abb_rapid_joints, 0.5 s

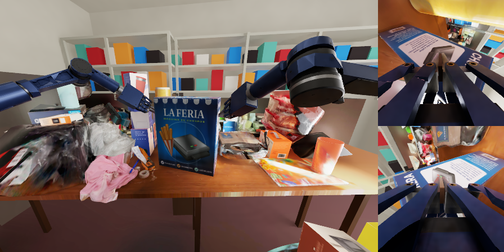R joints 51 35 -111 -97 -75 -1, 527 -153 297, 83 23 -50, -54 17 -82, 0. L joints -29 38 -56 43 -65 99, 644 160 292, 44 -68 -59, 61 -25 75, 0. Torso joints 0. Base. Camera 2 1 401, 96 -2 -28, -2 -100 -1
T_ROB_R: MoveAbsJ [50.8,35.0,-111.4,-97.2,-74.6,-1.5], vmax, fine, tool0;
T_ROB_R: g_MoveTo 0.0;
T_ROB_L: MoveAbsJ [-29.4,38.0,-56.0,42.9,-65.1,99.2], vmax, fine, tool0;
T_ROB_L: g_MoveTo 0.0;
Set_torso [0.1];
Set_base [0.0,0.0,0.0];

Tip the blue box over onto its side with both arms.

T_ROB_R: MoveAbsJ [50.6,35.6,-110.9,-97.4,-74.6,-1.3], vmax, fine, tool0;
T_ROB_L: MoveAbsJ [-29.3,37.6,-56.7,42.9,-64.6,99.1], vmax, fine, tool0;
